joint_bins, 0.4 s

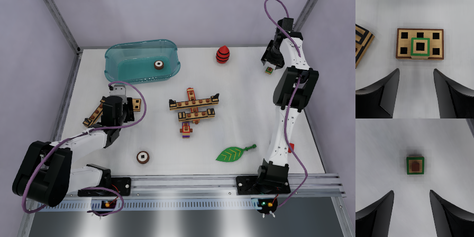R joints -12 143 134 -52 10 18, 558 -437 72, 43 -26 -86, -53 -85 0, 52. L joints -18 70 20 18 -15 -8, 317 250 68, 86 1 -52, 0 -100 -1, 51. Camera -165 17 872, 48 0 -88, -1 -100 -1

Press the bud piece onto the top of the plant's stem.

128 128 127 128 128 128 152 127 128 129 126 127 129 154
